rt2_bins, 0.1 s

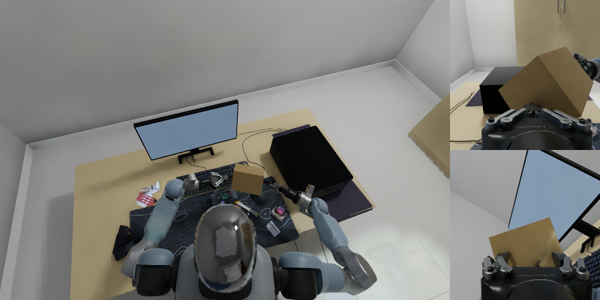R 467 -183 255, 39 90 16, 50 -7 -86, 70. L 489 -17 254, 36 -90 -23, -93 -36 -5, 0. Camera -84 -6 1367, 55 2 -83, 3 -100 -1

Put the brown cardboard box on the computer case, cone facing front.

0 132 109 131 131 136 118 88 133 109 131 127 126 126 255
